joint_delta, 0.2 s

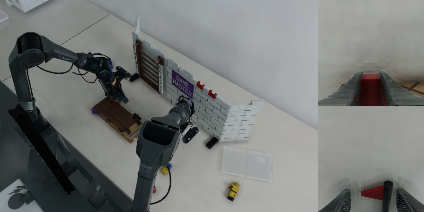R joints 23 123 -76 27 46 92, 356 -82 19, -1 33 -94, -100 -4 0, 53. L joints -26 105 -55 5 36 -29, 316 175 36, 18 1 -98, 2 -100 -1, 20. Camera -108 -512 1010, 43 43 -79, 70 -71 -1

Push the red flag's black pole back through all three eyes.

R506504513513484484499 L500500500500500500496
